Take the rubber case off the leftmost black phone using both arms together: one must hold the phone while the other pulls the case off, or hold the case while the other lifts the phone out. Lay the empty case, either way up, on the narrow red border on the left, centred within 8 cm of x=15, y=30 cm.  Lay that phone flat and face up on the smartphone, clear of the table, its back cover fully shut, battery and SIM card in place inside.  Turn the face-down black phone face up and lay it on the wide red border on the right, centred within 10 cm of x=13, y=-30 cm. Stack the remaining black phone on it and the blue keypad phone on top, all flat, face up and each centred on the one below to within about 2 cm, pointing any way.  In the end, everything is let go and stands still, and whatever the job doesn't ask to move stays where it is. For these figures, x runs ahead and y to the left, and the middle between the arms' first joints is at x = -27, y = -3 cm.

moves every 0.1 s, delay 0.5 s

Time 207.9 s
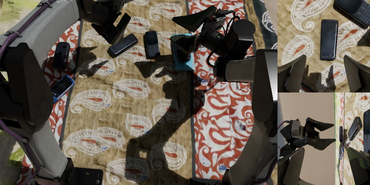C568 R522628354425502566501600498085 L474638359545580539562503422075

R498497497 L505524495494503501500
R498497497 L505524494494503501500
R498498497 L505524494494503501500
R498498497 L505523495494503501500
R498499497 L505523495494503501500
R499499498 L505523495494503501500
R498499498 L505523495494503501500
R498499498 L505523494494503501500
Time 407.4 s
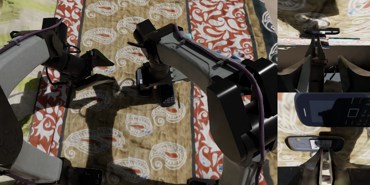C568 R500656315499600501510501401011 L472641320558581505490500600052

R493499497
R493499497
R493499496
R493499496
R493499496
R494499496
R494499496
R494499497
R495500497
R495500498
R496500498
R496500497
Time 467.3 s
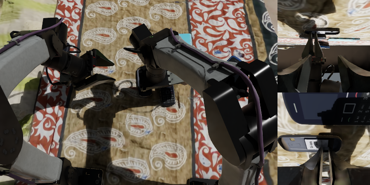C568 R498658313500600502510501400011 L472641320558581505490500600052

R499499502
R499499502
R498498502
R498498502
R498498502
R498498502
R498498502
R498498502
R498499502
R498499502
R498498502
R498499502
R498499502
R498499502
R499498502
R499498502
R498499502
R498498502
R498499502
R499499502
R499498502
R498499502
R499499501
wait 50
R500500499
hold
hold
hold
hold
hold
hold
hold
hold
hold
hold
R500500500500500500514
R500500500500500500507
hold
hold
hold
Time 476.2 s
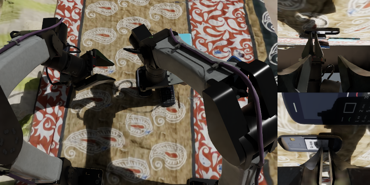C568 R498658314500600502510502400011 L472641320558581505490500600051

hold
R500496501501500501500
R500492502502500501500
R499489502503500501500
R499486503504500502500
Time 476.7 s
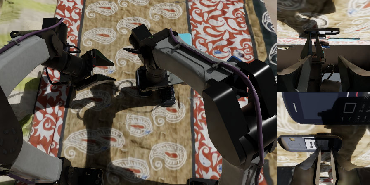C568 R498658314500600502510502400019 L472641320558581505490500600051

R498484503504500503500
R498482504505500503500
R499482503505500503500
R499483503504500502500
R499483503504500502500
R499484503504500502500
R499481503505500503500
R499479503505500503500
R501482503505496502500
R503487502504493500500
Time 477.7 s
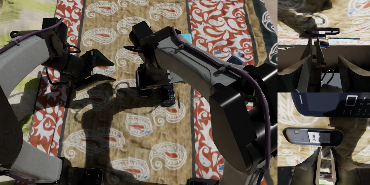C568 R497654314498600505510505401019 L472641320558581505490500600051

R507490501504486498506
R510490501505480497506
R513490502506476495508
R516489503507474494500
R518489504508473493507
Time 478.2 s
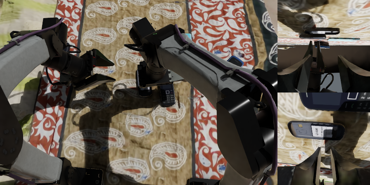C568 R497650315496600509510509401019 L472641320558581505490500600051

R520489505509473493505
R522490506509473493508
R522492506509473493505
R523494506508473492507
R522496506508473492505
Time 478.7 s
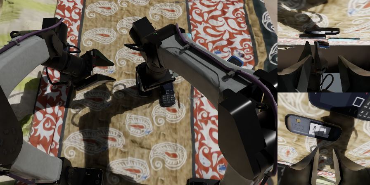C568 R498650313497599510535510407028 L472641320558581505490500600051

R521497507509472492508
R521496507510472493505
R521496509510473493507
R521495510511473493505
R520495511511473493507
